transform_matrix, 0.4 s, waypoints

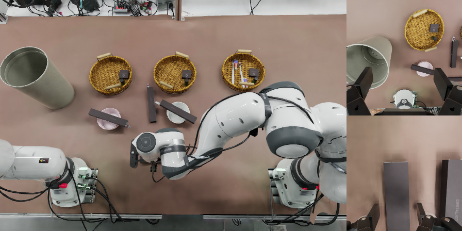R 65 125 14, 0 1 -100, 100 3 0, 60. L 536 525 501, 0 -2 -100, -2 -100 2, 87. Camera -93 26 1054, 35 1 -94, 0 -100 -1
right matrix: -0.028 1.000 0.000 0.065 1.000 0.028 0.007 0.125 0.007 0.000 -1.000 0.014; gripper: 0.060
left matrix: 1.000 -0.017 0.003 0.536 -0.017 -1.000 -0.022 0.525 0.003 0.022 -1.000 0.501; gripper: 0.087

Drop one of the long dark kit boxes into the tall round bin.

right matrix: -0.028 1.000 -0.002 0.065 1.000 0.028 0.003 0.122 0.003 -0.002 -1.000 0.016
left gripper: 0.088
